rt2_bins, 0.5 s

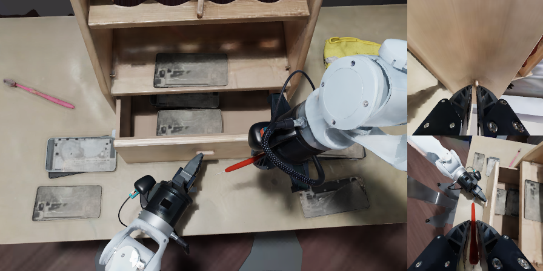R 370 -100 261, -8 36 -93, 99 17 -1, 10. L 412 -5 90, 82 -56 -13, 11 -8 99, 9. Camera 234 8 835, 30 -3 -96, -4 -100 2

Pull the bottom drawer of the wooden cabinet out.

0 128 128 128 128 128 128 255 72 127 128 128 128 128 255
